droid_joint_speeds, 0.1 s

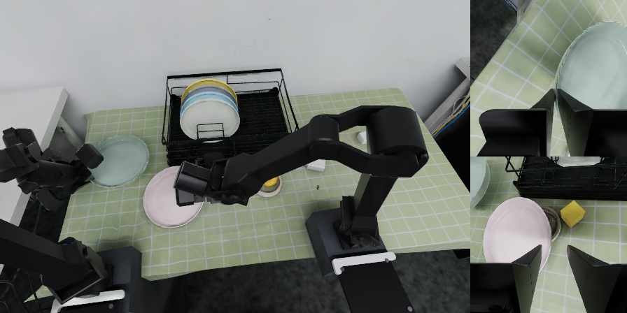R joints 70 102 49 -12 23 64, 187 24 87, 50 22 -84, 8 -97 -21, 33. L joints 23 91 39 -22 19 -14, 282 355 70, 36 -20 -91, 50 -78 37, 3. Camera -125 2 711, 54 -9 -84, -17 -98 -1

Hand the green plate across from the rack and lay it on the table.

[0.00, 0.00, 0.00, 0.00, 0.00, 0.00, 0.61, -0.03, 0.14, 0.01, 0.10, -0.02, -0.07, 1.00]
